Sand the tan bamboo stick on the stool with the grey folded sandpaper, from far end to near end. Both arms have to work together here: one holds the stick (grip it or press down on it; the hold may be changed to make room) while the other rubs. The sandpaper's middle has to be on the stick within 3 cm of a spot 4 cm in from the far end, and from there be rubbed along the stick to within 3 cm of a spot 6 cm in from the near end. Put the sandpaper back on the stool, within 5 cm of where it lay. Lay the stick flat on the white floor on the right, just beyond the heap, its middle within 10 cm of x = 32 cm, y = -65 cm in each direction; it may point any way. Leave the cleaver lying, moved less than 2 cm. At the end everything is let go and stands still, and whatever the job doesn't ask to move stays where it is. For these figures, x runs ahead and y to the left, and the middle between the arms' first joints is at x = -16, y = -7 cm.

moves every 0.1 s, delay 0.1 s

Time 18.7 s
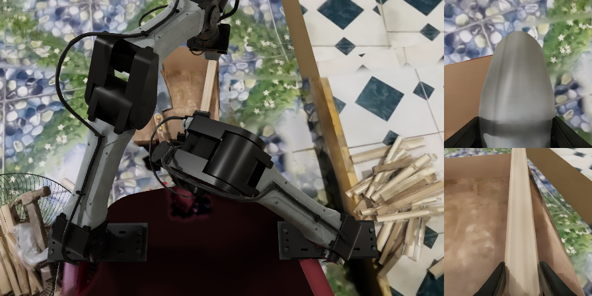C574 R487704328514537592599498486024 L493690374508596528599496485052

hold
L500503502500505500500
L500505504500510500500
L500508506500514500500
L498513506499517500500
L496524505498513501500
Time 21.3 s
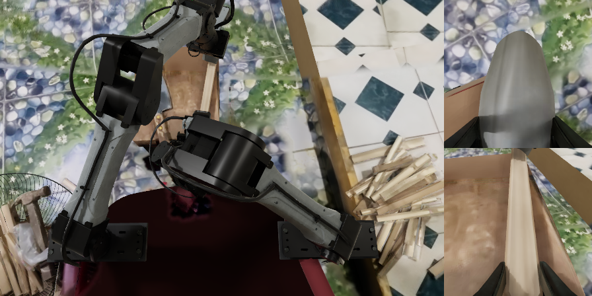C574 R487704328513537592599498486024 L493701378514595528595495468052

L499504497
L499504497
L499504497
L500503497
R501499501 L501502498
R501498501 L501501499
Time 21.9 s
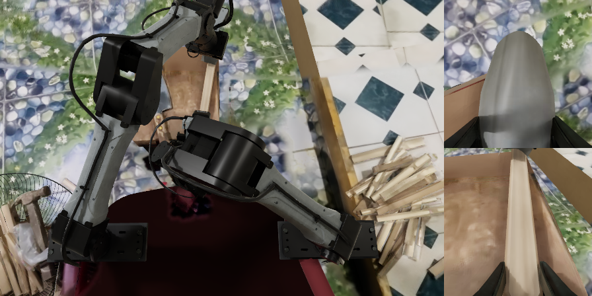C574 R487704328513537592599498487024 L492701378514595527595495469052

R501498501
R501498501
R501498501
R501499501
R501499501
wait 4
L498501488
L497501477
L493500462
L492500451495500502500
L496499458494500503500
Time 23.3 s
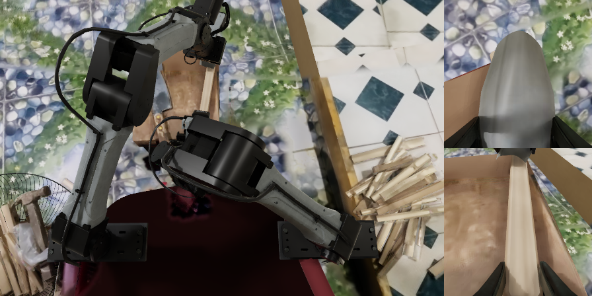C574 R487704328513537592599498487024 L491701375515594531595494469052

L498498457494501503500
L499498453495501502500
L500498458495501502500
R500502499 L501497457494501502500
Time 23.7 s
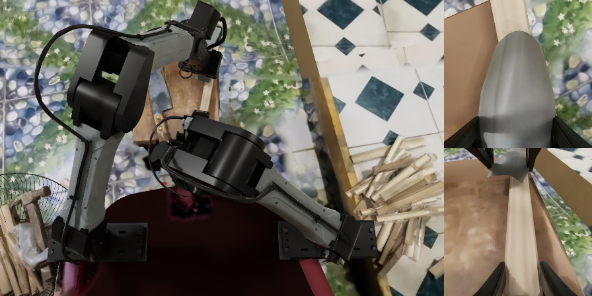C574 R487703328514535593599498486024 L488701362513595527595495470052

R500503499 L501498457495501502500
R500503498 L501497458495501501500
R499503498 L502499462496501501500
R499503498 L502498466496501501500
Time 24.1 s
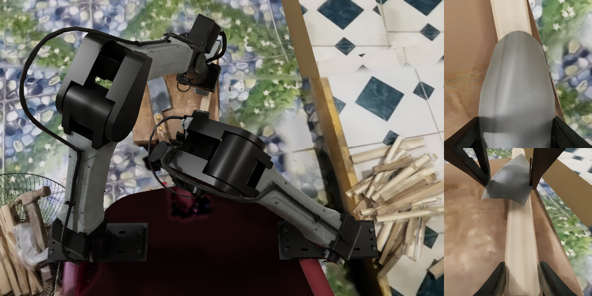C574 R487703328514535593599498485024 L487701352512596524595496470052

R500503499 L502498468496502501500
R500503499 L502497470496502500500
R500503499 L502497473496502500500
R499503498 L503497478496501500500
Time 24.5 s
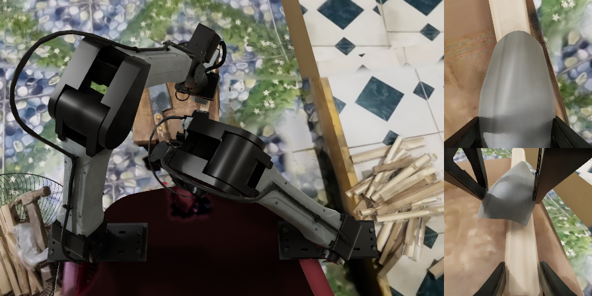C574 R487703328514535593599498485024 L486701347511597523595496470052

R499503498 L503496480497501500500
R500503499 L503496479
R500503499 L503496478
R500503499 L503496479
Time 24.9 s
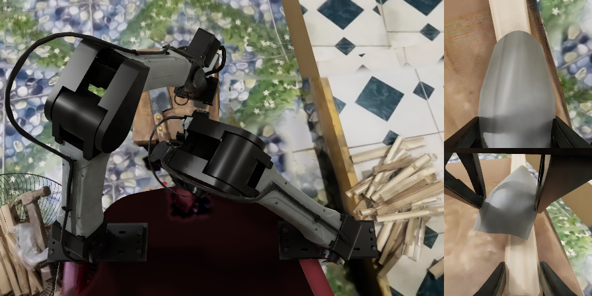C574 R487703328514535593599498485024 L486701343511597522595496471052

R499503499 L504496483
R500503499 L504496486
R500502499 L504495488
R499502499 L504495489
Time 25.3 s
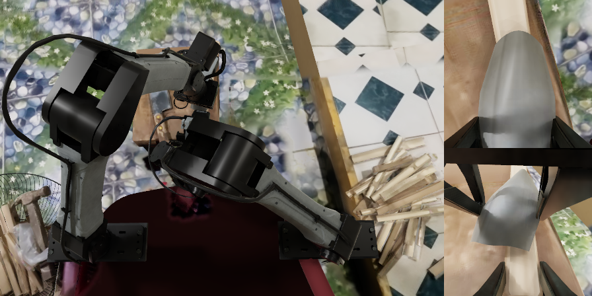C574 R487703328514535593599498485024 L486701341511597521596496471052

R499502499 L504494489
R499502499 L500500500500500500500
L500500500
hold
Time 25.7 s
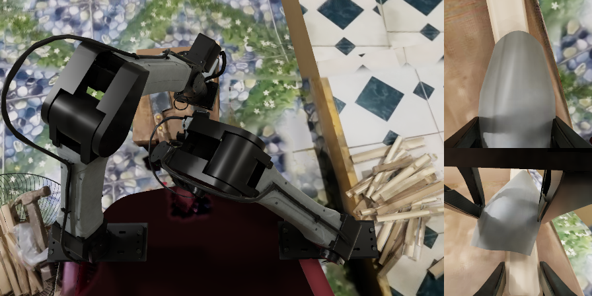C574 R487703328514535593599498486024 L486701340511597521595496470052

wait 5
L501487512
L503475523
L505458532
L510445543506500497500
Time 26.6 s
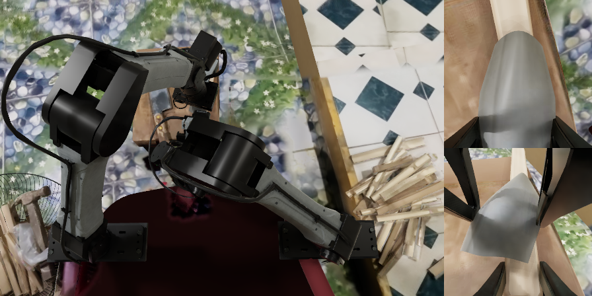C574 R487703328514535593599499486024 L485699338507599514596497471052

R501491500 L509441547508500496500
R501483500 L508443547509501496500
R512476504500502500490 L507458537509501497500
R523473508501506500490 L505473528508501497500
